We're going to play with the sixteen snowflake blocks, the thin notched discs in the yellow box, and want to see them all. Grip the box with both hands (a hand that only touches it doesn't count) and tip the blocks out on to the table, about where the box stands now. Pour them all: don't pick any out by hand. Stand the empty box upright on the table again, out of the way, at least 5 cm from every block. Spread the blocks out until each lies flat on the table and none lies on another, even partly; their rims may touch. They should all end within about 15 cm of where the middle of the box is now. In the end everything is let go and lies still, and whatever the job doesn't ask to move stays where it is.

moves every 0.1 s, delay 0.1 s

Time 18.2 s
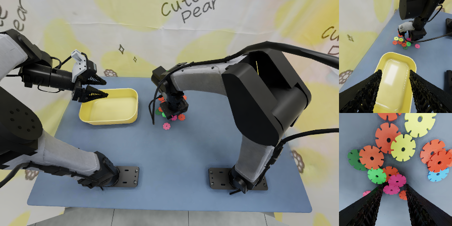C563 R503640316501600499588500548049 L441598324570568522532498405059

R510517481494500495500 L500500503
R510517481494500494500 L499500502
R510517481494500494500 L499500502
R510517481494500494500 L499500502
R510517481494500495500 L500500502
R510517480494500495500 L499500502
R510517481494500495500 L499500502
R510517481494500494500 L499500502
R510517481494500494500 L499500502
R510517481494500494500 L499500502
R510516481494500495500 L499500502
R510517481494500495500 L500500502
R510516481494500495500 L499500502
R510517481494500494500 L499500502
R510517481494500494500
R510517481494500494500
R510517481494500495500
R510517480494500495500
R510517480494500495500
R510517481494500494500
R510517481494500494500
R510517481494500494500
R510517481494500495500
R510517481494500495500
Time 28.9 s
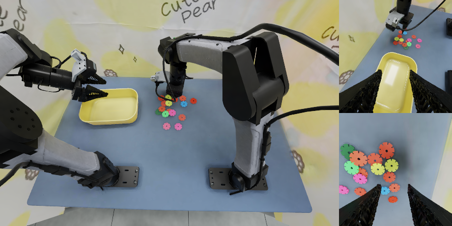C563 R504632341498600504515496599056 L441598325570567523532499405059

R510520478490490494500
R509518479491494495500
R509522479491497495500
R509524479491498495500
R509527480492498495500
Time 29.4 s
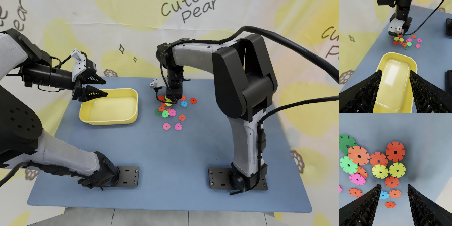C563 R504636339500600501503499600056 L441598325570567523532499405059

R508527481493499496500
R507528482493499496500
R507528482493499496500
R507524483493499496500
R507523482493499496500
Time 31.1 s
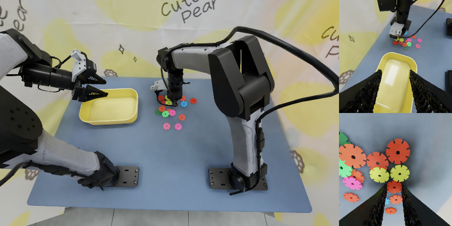C563 R504639339500600500503500600032 L441598325570567523532499405059

R511481505494499496494
R516496516496500497494
R521518505493500496504
R520531490490499494500
R512530483491498494514
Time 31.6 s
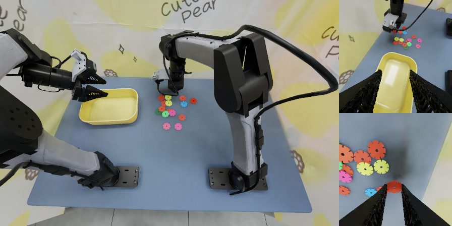C563 R506634348498600504504496600032 L441598325570567523532499405059

R507526482492498496500
R506526483493499496509
R506528483493499496500
R506529482493499496500
R506529482493499496500
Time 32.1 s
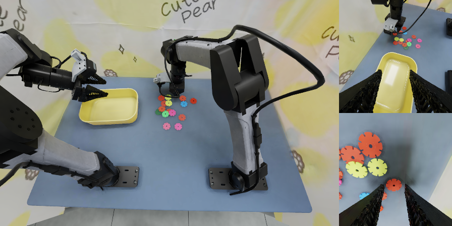C563 R507639348498600503503497600045 L441598325570567523532499405059

R506524482493499496500
R507524481493499496500
R507524481493499496500
R507523481493499496500
R507524481492499496500
R507524481492499496500
R506523481493499496500
R506523481493499496500
R505498478492499496500
R504472476493499496500
R493471459492499495500
R483470442492499494500
R480483435492499494500
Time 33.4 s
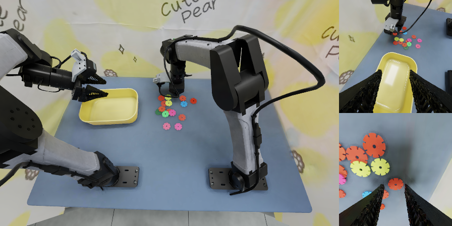C563 R504635345499600502502498600045 L441598325570567523532499405059

R485497436491500494500
R501510454491503493500
R509516470493504494500
R511514481495504496500
R509514484496503496500
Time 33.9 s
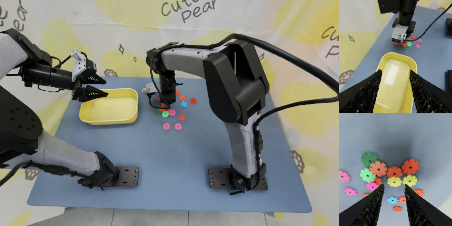C563 R497636332502600498499502600045 L441598325570567523532499405059

R507514486496502497500
R507514487496502497500
R508518486496502496500
R508520484495502496500
R509523484495502496500
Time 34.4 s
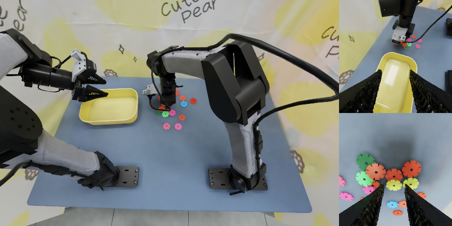C563 R497638333501600499500501600045 L441598325570567523532499405059

R509526484494502495500
R509524483494502495500
R510523482493502495500
R510523482493501495500
R510523482493501495500
R510523482493501495500
R510523482493501495500
R510523482493502495500
R510523482493501495500
R510519482493501495492
R510515482493501494492
R510515481492501494484
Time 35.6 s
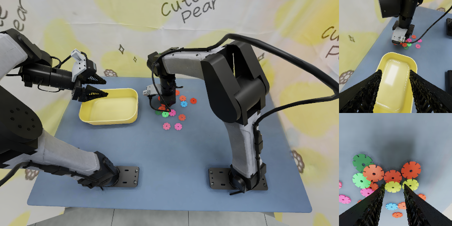C563 R497639333500600501500499600039 L441598325570567523532499405059

R510515480492501494488
R513495481492502494492
R515475482493502494495
R525483482494501496495
R534494484497501498495
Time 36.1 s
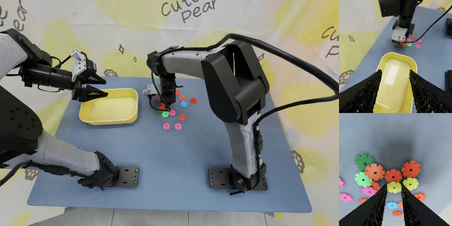C563 R497638333500600500501500600031 L441598325570567523532499405059

R533505483497501498505
R522512486497500498500
R508514491498499499514
R504515490498499499508
R505520487497499498509
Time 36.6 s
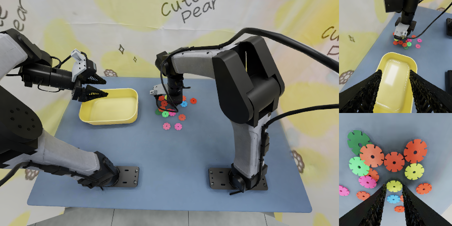C563 R504639333500600500503500600038 L441598325570567523532499405059

R507524485496499497500
R507522484495499497500
R508522482494499496500
R508522482494499496500
R508522482494499496500
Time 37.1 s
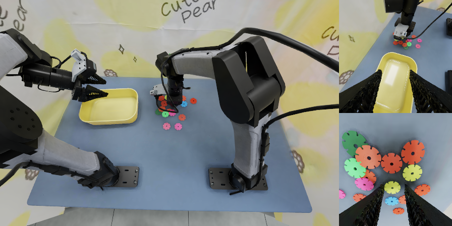C563 R504639333500600502503498600044 L441598325570567523532499405059

R508522483494499496500
R508522483494499496500
R508522482494499496500
R508522483494499496500
R506497481494499496500
R503472480494499496500
R491470474494519496500
R480471468494540495500
R475481461494556494500
R479490459493566493500
R488501465493571493500
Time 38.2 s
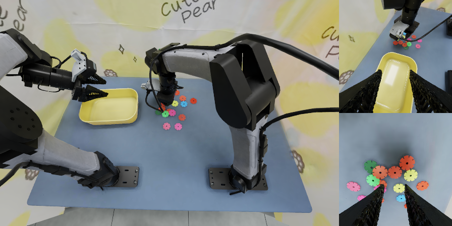C563 R495632330499600502534498594044 L441598325570567523532499405059

R496510470493574492500
R503518475492555492500
R507522479492535492500
R508522481493519493500
R508521483494510494500
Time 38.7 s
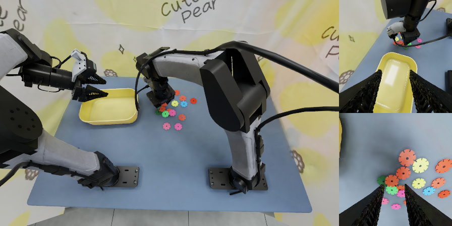C563 R490634326501600500584500554044 L441598325570567523532499405059

R507521483495506495500
R508523483495503495500
R508525482494502495500
R508527483494501495500
R508528483494501495500
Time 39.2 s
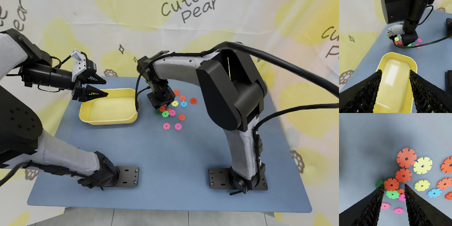C563 R490637326500600500587500549044 L441598325570567523532499405059

R508528483495501494500
R508524483495501494500
R509523482494501494500
R509523481494501494500
R509524481494501494500
R509523481494501494500
R509523481494501494500
R509523481494501494500
R509523481494501494500
R509518481494500494492
R509513481493500494492
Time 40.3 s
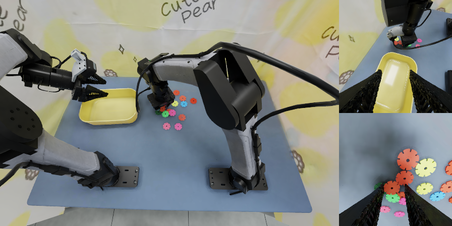C563 R490639326500600500588500548043 L441598325570567523532499405059

R509513481493500494484
R509513481493500494488
R513489482494500494493
R517465482494500494495
R537466480494500494495
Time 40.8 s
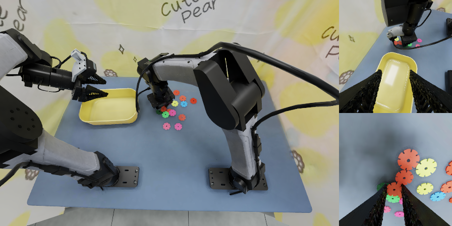C563 R490639326500600499588500548032 L441598325570567523532499405059

R554472479496500496494
R570486477496500497504
R577501478496500497500
R570514483498498499500
R564520486500496500500
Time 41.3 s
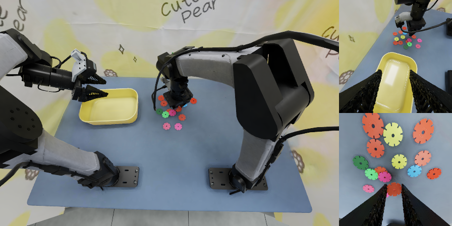C563 R510632321502600496589500545032 L441598325570567523532499405059

R540519490501496501500
R519517494501495501500
R503514496501495500514
R501515492500496500507
R504518488497498498509
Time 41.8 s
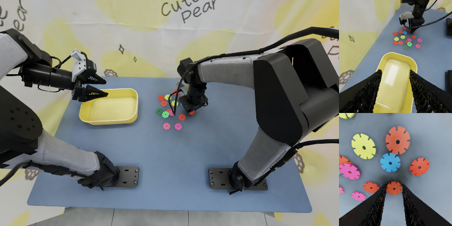C563 R523638322500600500589500546038 L441598325570567523532499405059

R505522484496498497500
R506519484495498497500
R506517483495498497500
R506517483495498497500
R506517483495498497500
R506517483495498497500
R506517483495498497500
R506517483495498497500
R507517483495498497500
R504492482495498497500
R501467482495498497500
R475466480497478498513
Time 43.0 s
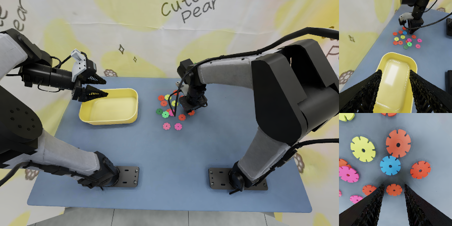C563 R522639322499600500588500547044 L441598325570567523532499405059

R449468478500459500513
R439483472501442499507
R446497469500436497500
R464509475500435494500
R475518481500433492500
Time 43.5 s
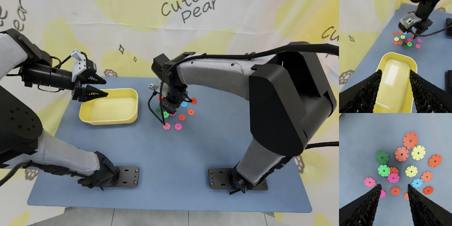C563 R500629320493599508551497586056 L441598325570567523532499405059

R489522485499451493500
R496521490499469495500
R501518493499484497500
R503519492499492497500
R505521490498495496500
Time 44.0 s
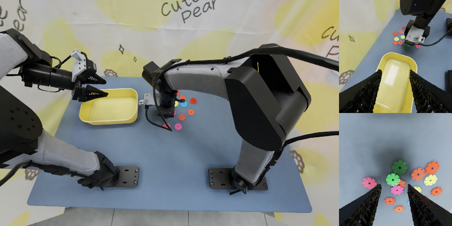C563 R494634318493600507506494600056 L441598325570567523532499405059

R508524487497497495500
R509525486496498495500
R510525485496498495500
R509525486496498495500
R509525486496498495500
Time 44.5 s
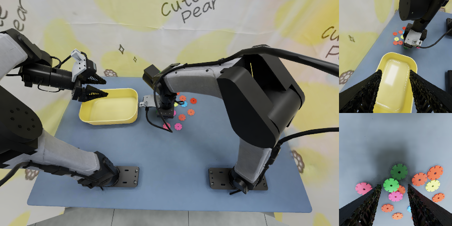C563 R493638319492599507505493600056 L441598325570567523532499405059

R509522486496498495500
R509521486496498495500
R509521486496498495500
R509521486496498495500
R509521486496499495500
R509521486496499495500
R509521486496499495500
R509521486496499495500
R509516486496499495492
R509511486496499495492
R509512486496499495472
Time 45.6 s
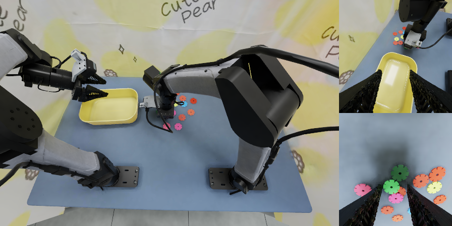C563 R493639319492599507504493600051 L441598325570567523532499405059

R509512486496499495477
R513488484496499495488
R517465482496499494494
R532467474495499494494
R545471467495499494494
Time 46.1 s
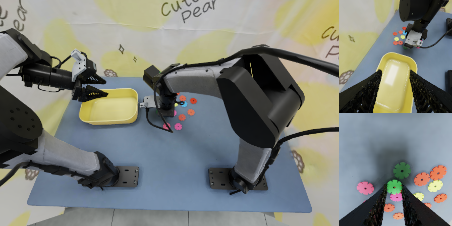C563 R494636318493600506504494600032 L441598325570567523532499405059

R558490458493498492504
R569509452490499489500
R569522452489499489500
R565524454490499490500
R544521468494498493500
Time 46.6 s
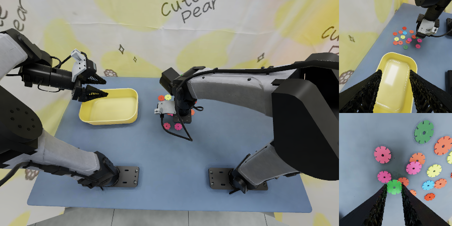C563 R512634307497600502504499600032 L441598325570567523532499405059

R524518481497498496500
R511515490499498498514
R508515492499498498507
R510517490498499497509
R511519488497499496500
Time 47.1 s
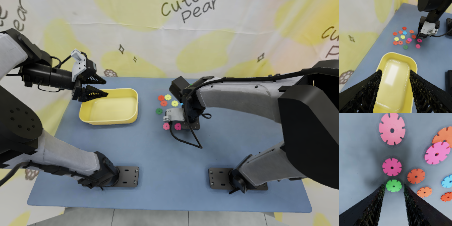C563 R518639303498600501503499600041 L441598325570567523532499405059

R512517487496500495500
R513515485495500495500
R514515485495500495500
R514515485495500495500
R514515485495500495500
R514515485495500495500
R514515485495500495500
R514515485495500495500
R512492487495500495500
R510469489495500495500
R487467511497492496513
R467471531500485498513
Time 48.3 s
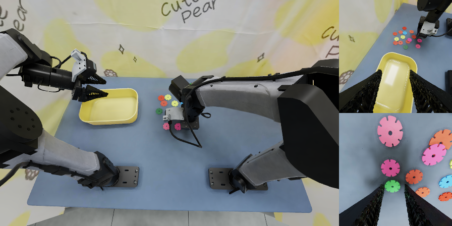C563 R516636305497600502502498600047 L441598325570567523532499405059

R465494531499478497507
R475518517496475493500
R493526496493480492500
R500523490495487493500
R504517489497493495500
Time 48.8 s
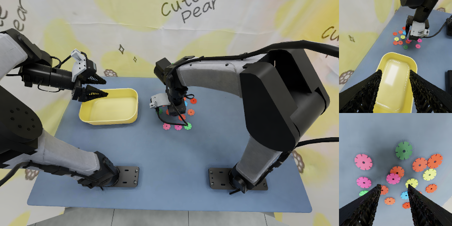C563 R503634320495600505482494598056 L441598325570567523532499405059

R504516490498495496500
R505518488497496496500
R507521486496497495500
R508524484495498495500
R509525483495498495500
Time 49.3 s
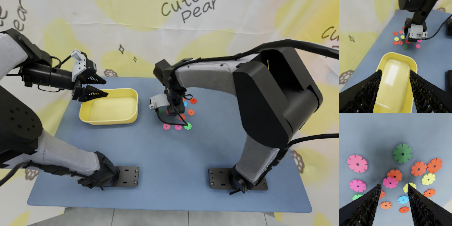C563 R502636321494600506479492597056 L441598325570567523532499405059

R509525483495498495500
R509524484495498495500
R509520484495498495500
R509520484495498495500
R509520484495498494500
R509520484495498494500
R509520484495498495500
R509520484495498495500
R509520484495498494500
R509520484495498494500
R509514484495499494492
R509508484495498494492
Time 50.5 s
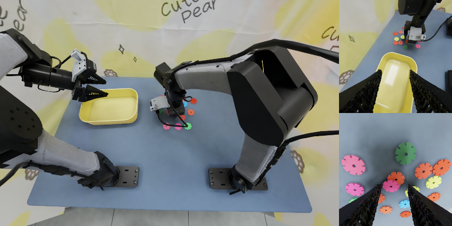C563 R502639321494600506478493597055 L441598325570567523532499405059

R509508484495499494472
R508509485495499495476
R511487484495499495488
R515466482496499495495
R531467475495499494494
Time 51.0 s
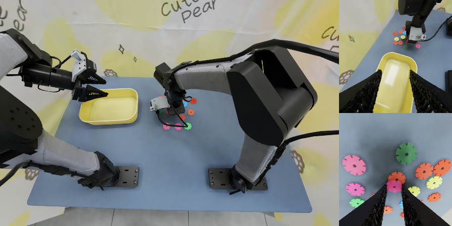C563 R502638321495600505478494597032 L441598325570567523532499405059

R546473469495498494494
R558491461493498493504
R568510455489499491500
R567520454489498491500
R562522457490498492500
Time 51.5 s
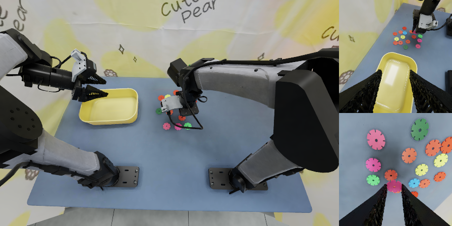C563 R516632314496600504478495598032 L441598325570567523532499405059

R542520468494497494500
R523518481497497497500
R509516489499496498514
R507516490498498498507
R509517488497499497509
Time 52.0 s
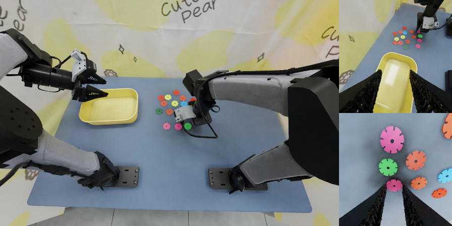C563 R527638308498600500477499597038 L441598325570567523532499405059

R510519486496499496500
R511517484495499496500
R512515482494499495500
R512515481494499495500
R512515481494499495500
R512515481494500495500
R512515481494500495500
R512515481493499495500
R512515481494499495500
R512500481494500495500
R512485481494500495500
R504471484496516502513
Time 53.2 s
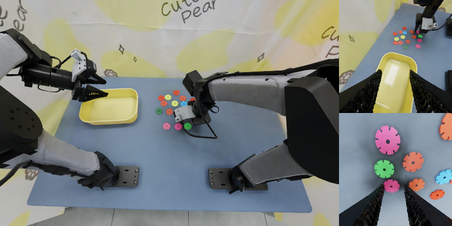C563 R527639309498600502476497597044 L441598325570567523532499405059

R496457487499532509513
R490449489501547515520
R487450488500555519513
R486453487498558520520
R484456487498560521513
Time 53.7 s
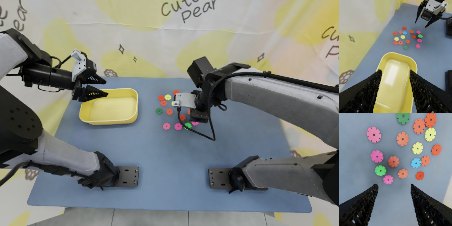C563 R523622312484597516517487598072 L441598325570567523532499405059

R482455489498560522519
R481455491499560523513
R490469493498545516507
R499485494497531508500
R506497494496518502500
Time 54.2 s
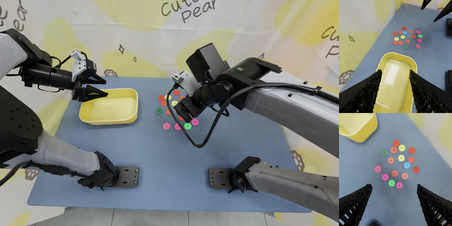C563 R514605311472590532573498569094 L441598325570567523532499405059

R507501494497510500500
R506501494498506499500
R506500493499504498500
R506500493499503498500
R506501493499503498500
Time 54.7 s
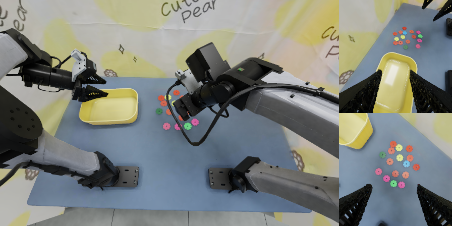C563 R515605311473590533579501561094 L441598325570567523532499405059

R505501493499502498500
R505501493499502498500
R505501493499502497500
R505501493499502497500
R505500493499502497500
R505500493
R505501493
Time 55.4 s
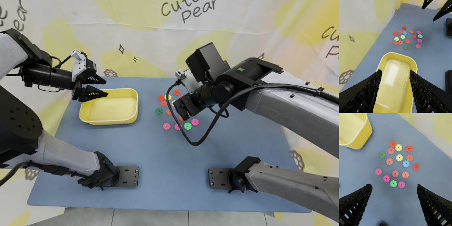C563 R515605311473590534580501560094 L441598325570567523532499405059

R505501493
R505501493
R505501493
R505500493
R505500494
R504499495
R503499496
R502498497
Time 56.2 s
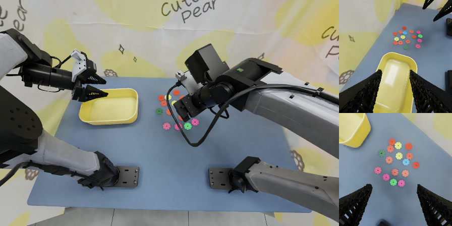C563 R515606310475591533580500559094 L441598325570567523532499405059

R502498497
R502498497
R502498497
R502498497
R502498497
R502498497
R501499498
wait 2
